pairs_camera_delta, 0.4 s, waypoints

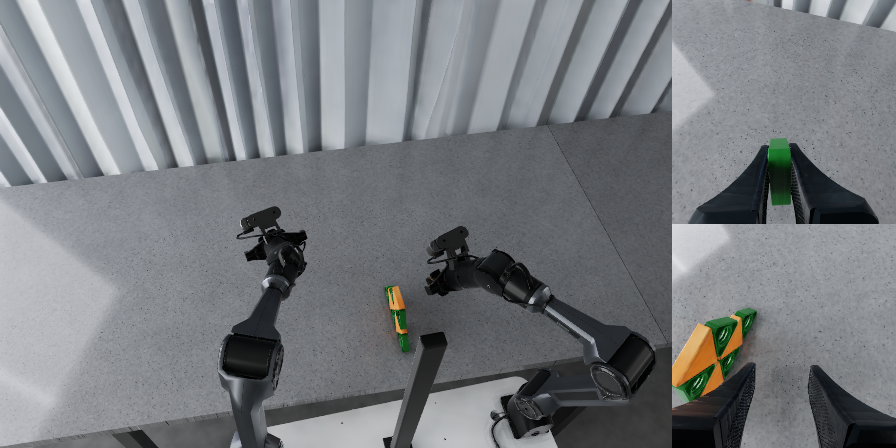R 228 118 1238, -32 15 94, 85 -39 35, 40. L -156 35 1330, -29 -17 94, 91 -35 21, 13. Camera 1206, 0 -60 -80

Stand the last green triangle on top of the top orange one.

R: position x=+8 y=-14 z=+3 rotation rx=+4.8 ry=-7.0 rz=-1.8 grip=+1 | L: position x=+53 y=+21 z=-19 rotation rx=-2.1 ry=+0.8 rz=+1.9 grip=-13
